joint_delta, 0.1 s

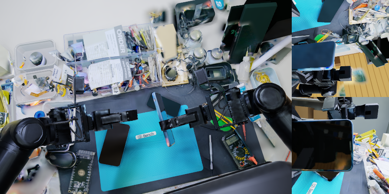R joints 4 -27 11 -103 -93 74 3, 274 -29 155, 3 95 -32, 13 -32 -94, 79. L joints -26 49 -50 -95 103 53 -21, 324 48 170, -4 -95 -30, -22 -29 93, 98. Camera 176 54 890, 26 -7 -96, -26 -96 0

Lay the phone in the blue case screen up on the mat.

R529494488460408503314479 L472526500471519540587501
